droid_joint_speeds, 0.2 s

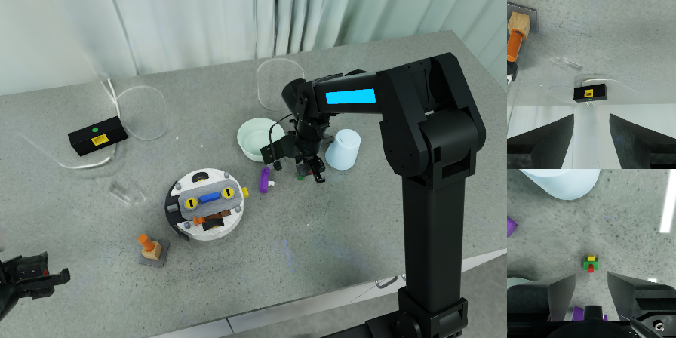R joints 6 126 82 -44 0 -83, 392 -212 47, 0 1 -100, -100 1 0, 37. L joints 25 46 28 -29 22 22, 249 302 213, 71 -6 -71, 9 100 0, 36. Camera 28 15 713, 50 -15 -85, -26 -96 1

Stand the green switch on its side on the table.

[0.00, 0.04, -0.02, 0.07, 0.00, 0.00, 0.57, 0.00, 0.00, 0.00, 0.00, 0.00, 0.00, 0.56]
